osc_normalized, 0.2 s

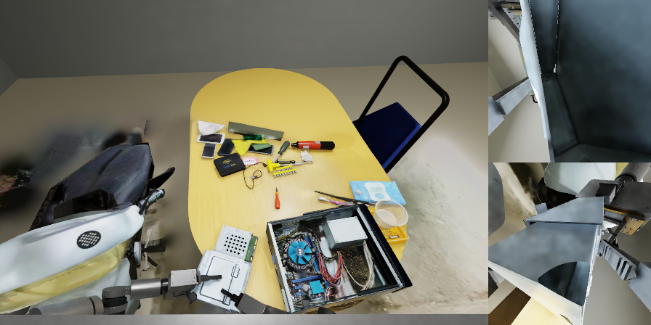R 228 52 18, 48 79 -39, 19 33 92, 78. L 275 107 19, 18 -90 -39, -8 39 -92, 78. Base. Camera 84 1 862, 64 1 -77, 0 -100 -1

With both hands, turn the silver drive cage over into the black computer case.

[0.016, 0.016, 0.025, 0.021, -0.004, -0.003, 0.08, 0.015, -0.002, 0.008, -0.001, -0.014, 0.009, 0.05, 0.000, 0.000, 0.000]
